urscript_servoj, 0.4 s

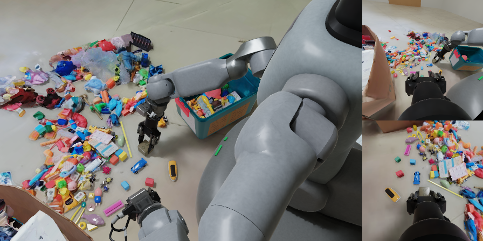R joints -25 89 -19 40 -25 -25 -49, 488 63 24, 6 36 -93, 99 -15 1, 46. L joints 44 5 50 -122 -73 -10 -12, 309 305 266, 60 -31 -74, -35 -93 10, 37. Camera -22 559 1202, 32 -48 -82, -83 -56 0
servoj([-0.4305, 1.5608, -0.3345, 0.6991, -0.4279, -0.4349, -0.8636]) # right
rq_move(134) # right
servoj([0.7597, 0.0949, 0.8686, -2.1276, -1.2797, -0.1724, -0.2123]) # left
rq_move(156) # left

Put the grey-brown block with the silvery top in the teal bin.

servoj([-0.4400, 1.5272, -0.3414, 0.7867, -0.4322, -0.4891, -0.9025]) # right
rq_move(255) # right
rq_move(155) # left
